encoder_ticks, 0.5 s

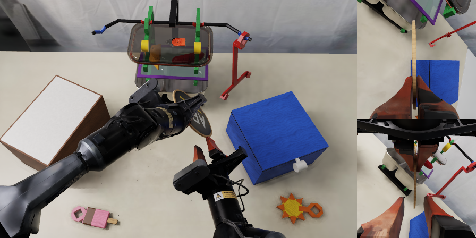R joints 67 84 -29 72 -56 -77, 282 -80 206, 95 20 -24, 31 -73 61, 29. L joints -42 99 -84 6 38 -78, 351 -37 223, 53 -40 -75, 31 -73 61, 4. Camera -20 -20 849, 50 0 -86, 1 -100 0
2807,3001,1718,2864,1407,1175,29,1572,3177,1093,2111,2483,1165,4

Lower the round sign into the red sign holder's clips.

2789,3016,1711,2841,1416,1191,30,1572,3181,1088,2111,2484,1163,0
